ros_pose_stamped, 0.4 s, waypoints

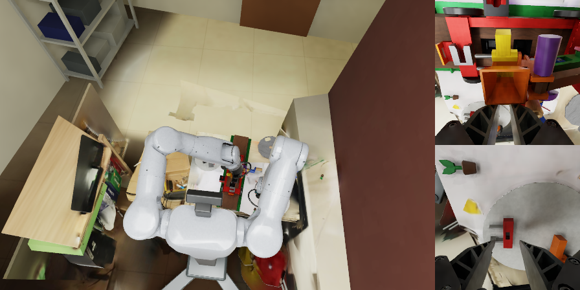R 232 -321 39, -4 -26 -96, 98 -21 2, 29. L 346 -149 121, -2 -35 -94, 100 -7 1, 11. Camera -155 -47 1355, 48 3 -88, 10 -99 2
right_pose: {position: {x: 0.2321, y: -0.3205, z: 0.0391}, orientation: {x: 0.773, y: 0.620, z: -0.097, w: 0.092}}
right_gripper: {position: 0.0292}
left_pose: {position: {x: 0.3461, y: -0.1487, z: 0.1213}, orientation: {x: 0.722, y: 0.669, z: -0.127, w: 0.123}}
left_gripper: {position: 0.0111}

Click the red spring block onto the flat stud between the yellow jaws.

right_pose: {position: {x: 0.2313, y: -0.3256, z: 0.0188}, orientation: {x: 0.773, y: 0.620, z: -0.096, w: 0.092}}
right_gripper: {position: 0.0294}
left_gripper: {position: 0.0000}
